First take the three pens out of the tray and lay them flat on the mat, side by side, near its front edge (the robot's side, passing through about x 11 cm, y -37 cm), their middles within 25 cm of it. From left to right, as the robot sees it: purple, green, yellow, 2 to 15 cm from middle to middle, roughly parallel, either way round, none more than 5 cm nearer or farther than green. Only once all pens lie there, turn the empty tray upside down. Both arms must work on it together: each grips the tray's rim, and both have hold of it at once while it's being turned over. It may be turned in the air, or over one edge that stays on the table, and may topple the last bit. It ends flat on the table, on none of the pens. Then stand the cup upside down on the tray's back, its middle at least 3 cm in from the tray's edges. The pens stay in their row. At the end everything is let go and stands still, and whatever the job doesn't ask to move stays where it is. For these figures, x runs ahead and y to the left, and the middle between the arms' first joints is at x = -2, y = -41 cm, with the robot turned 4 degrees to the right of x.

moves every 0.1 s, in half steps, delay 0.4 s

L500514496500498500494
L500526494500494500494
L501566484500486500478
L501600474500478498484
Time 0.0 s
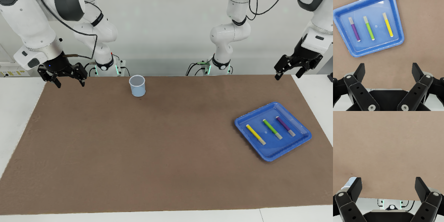C555 R410637375502600508400502493088e398584487 L619631383498600498401498483088e601584500

L499640466502472498462
L498666464502468498476
L498678464502468498478
L499682466502468496493
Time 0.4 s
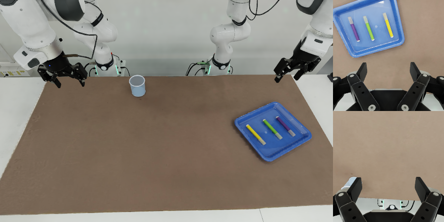C555 R410637375502600508400502493088e398584487 L620636381498600498402498479067e602584499

L499678470502470496500
L499672472502472494500
L501662478502478494500
L501656482500482494500
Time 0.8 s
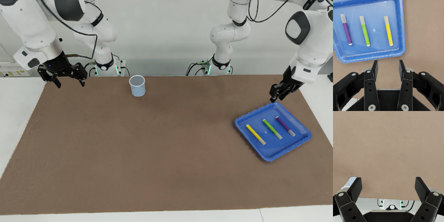C555 R410637375502600508400502493088e398584487 L619661375497600499407497464043e603586494

L501638488500488494500
L500622494500492494500
L500586498500496494500
L500558498498496494500
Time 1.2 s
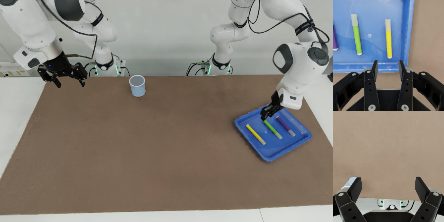C555 R410637375502600508400502493088e398584487 L619687372497600500412498453043e604588486

L502528498498498494500
L502510498498498494500
hold
hold
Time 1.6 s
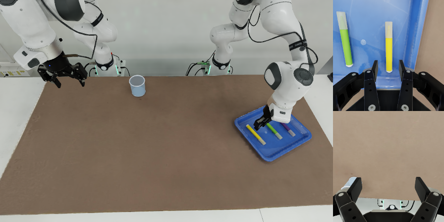C555 R410637375502600508400502493088e398584487 L619704371498600501413499451043e606591480

hold
L502508498
L500516500
L500534500
L502552500
